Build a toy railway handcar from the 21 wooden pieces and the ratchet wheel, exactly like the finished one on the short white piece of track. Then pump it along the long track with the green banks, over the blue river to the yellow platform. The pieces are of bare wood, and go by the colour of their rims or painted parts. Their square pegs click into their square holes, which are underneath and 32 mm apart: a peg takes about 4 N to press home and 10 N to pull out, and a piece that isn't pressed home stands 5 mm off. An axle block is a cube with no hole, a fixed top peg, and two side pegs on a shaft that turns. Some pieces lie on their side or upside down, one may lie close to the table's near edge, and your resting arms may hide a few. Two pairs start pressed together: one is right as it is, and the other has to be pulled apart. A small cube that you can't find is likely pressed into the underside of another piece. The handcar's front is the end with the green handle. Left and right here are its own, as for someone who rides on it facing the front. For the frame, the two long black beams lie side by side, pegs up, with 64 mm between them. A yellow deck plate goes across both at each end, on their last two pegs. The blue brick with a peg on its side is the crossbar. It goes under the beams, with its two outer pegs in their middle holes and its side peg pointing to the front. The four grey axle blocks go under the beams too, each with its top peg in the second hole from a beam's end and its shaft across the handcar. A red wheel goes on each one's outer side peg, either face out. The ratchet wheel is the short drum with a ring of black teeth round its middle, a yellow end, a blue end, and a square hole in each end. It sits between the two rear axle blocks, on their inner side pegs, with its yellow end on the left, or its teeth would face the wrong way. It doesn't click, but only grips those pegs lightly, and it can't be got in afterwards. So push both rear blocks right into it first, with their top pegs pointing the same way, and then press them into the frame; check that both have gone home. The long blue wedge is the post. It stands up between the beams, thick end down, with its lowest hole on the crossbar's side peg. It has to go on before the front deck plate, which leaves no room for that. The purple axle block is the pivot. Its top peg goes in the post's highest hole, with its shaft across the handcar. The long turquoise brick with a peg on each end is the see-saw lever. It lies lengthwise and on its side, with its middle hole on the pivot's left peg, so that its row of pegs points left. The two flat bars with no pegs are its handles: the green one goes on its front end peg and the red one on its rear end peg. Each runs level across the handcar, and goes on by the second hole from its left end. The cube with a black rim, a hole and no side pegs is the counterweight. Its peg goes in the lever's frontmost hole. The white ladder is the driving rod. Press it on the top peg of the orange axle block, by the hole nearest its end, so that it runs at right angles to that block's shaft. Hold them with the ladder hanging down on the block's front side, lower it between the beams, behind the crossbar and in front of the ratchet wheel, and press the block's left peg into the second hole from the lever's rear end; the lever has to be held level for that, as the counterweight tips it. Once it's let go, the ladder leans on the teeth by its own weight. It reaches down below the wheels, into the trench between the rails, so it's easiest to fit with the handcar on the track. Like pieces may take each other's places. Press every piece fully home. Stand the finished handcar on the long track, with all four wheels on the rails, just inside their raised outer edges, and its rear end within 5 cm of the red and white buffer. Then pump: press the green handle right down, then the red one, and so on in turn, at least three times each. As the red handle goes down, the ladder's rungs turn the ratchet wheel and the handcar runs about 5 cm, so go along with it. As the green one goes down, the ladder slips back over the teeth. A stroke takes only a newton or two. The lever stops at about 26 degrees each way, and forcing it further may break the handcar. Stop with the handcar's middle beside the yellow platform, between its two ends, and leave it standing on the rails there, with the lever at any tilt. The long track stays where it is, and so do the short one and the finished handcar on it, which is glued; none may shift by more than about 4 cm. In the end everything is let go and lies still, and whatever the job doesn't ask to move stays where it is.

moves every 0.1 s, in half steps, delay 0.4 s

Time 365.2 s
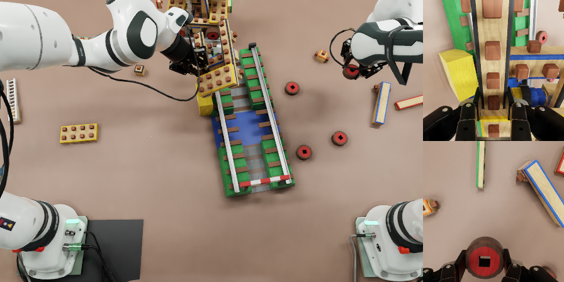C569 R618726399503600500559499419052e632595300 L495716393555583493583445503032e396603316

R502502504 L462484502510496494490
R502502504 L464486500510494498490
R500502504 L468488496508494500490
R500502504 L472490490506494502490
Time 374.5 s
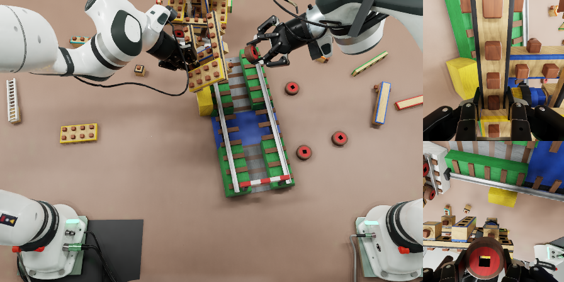C569 R529689391421561498521525406052e628594297 L488713395561579499579439500032e393600312

hold
hold
hold
hold
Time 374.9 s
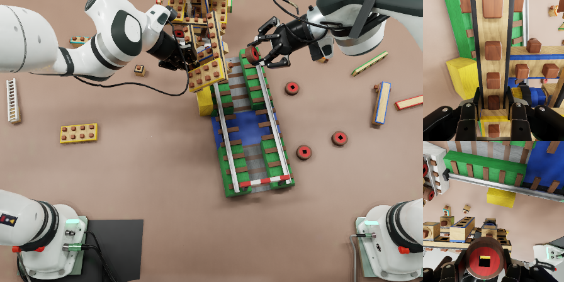C569 R529689390421561498521525405052e628594296 L488713395561579499579439500032e393600312

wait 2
R492506502
R484512502
R478518500498502502490
R470524500
R466532500
R462538504
R460540506
R458540508500500500490
R464532510
R464530514
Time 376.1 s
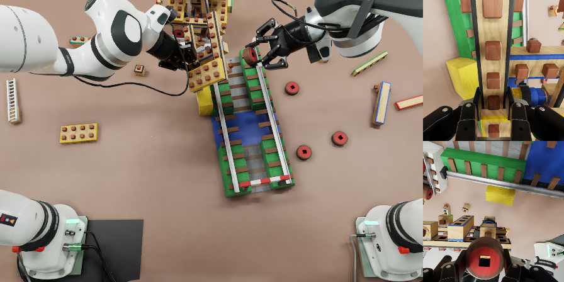C569 R527690389420560498520524405052e627594297 L488713395561579499579439500032e393600312

R466526516
R462524518
R466522518
R464522518
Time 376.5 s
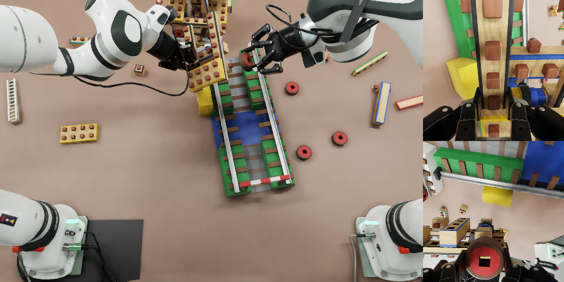C569 R525693388421561498520522405052e626595298 L488713395561579499579439500032e393600312

R464524516502502502490
R466522516
R466522516
R470520516
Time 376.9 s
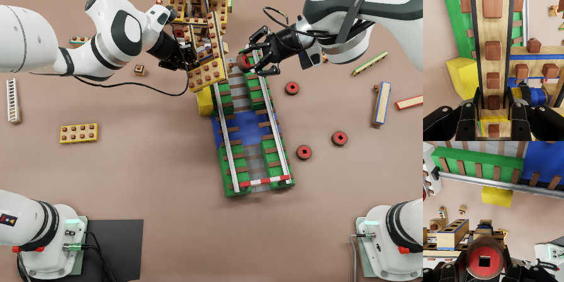C569 R523695388420561498520522404052e625596300 L488713395561579499579439500032e393600312

R474516518
R476514518
R476514518
R476514516
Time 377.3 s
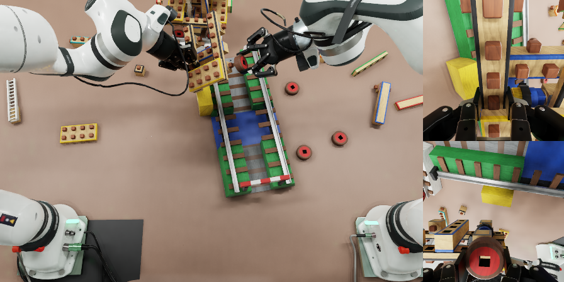C569 R521696387420560498518522404052e625596300 L488713395561579499579439500032e393600312

R478514514
R484512510
R490508506
R498500504
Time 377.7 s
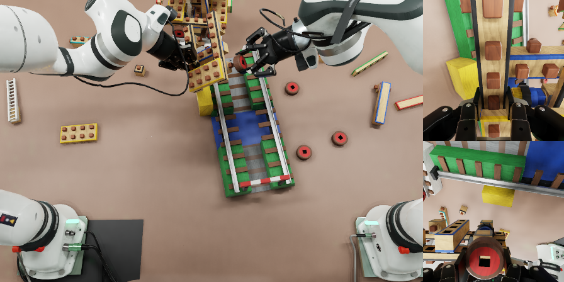C569 R521696388420560499518522404052e624596301 L488713395561579499579439500032e393600312

R502496500
R504494498
R504494496
R506496496
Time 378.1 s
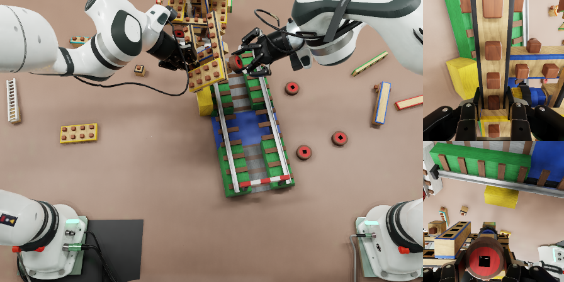C569 R518699390420560499519523404052e623598304 L488713395561579499579439500032e393600312

R506496496
R506496496
R506496496
R506496496
R506496496
R506496494
R508496492
R508496492
R508498490
R508500490
R506502492
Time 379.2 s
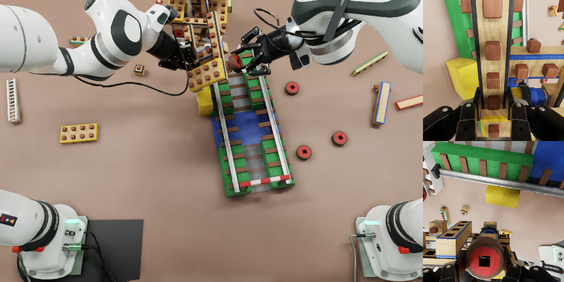C569 R518698390420560499519523405052e623598305 L488713396561579499579439500032e393600312

R506502492
R506504494
R506502494
R504500496
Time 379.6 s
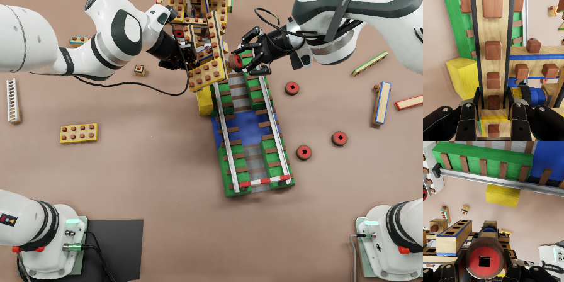C569 R518697390420560499518524405052e623597304 L488713396561579499579439500032e393600312

hold
hold
hold
hold
